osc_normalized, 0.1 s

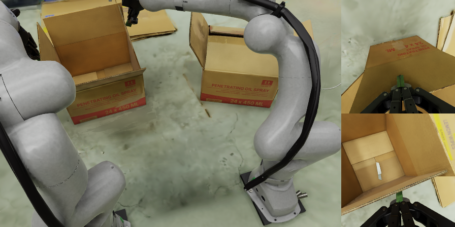R 713 45 325, 22 33 -92, 96 -21 16, 0. L 609 412 323, 16 -26 -95, 99 -1 17, 1. Camera -310 171 1091, 56 -17 -81, -29 -96 0

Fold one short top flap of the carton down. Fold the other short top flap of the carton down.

[-0.010, 0.081, -0.029, 0.000, 0.000, 0.000, 1.00, 0.006, -0.091, -0.005, 0.000, 0.000, 0.000, 0.96]
